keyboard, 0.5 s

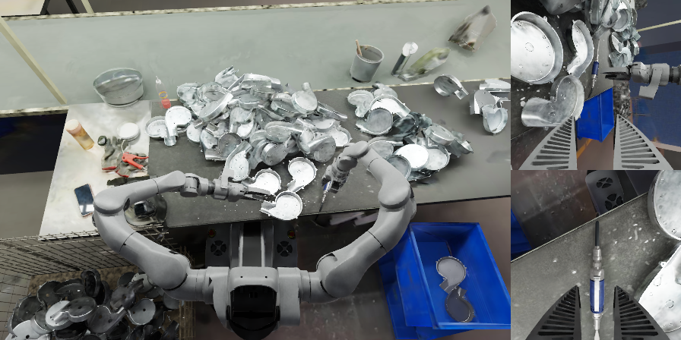R 394 1328 622, 1 100 8, -94 -2 35, 53. L 63 1224 523, 90 44 6, 44 -90 -2, 59. Camera 1402, 2 88 47, 100 -2 0

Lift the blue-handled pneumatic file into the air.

R> f5 L> d3 q1
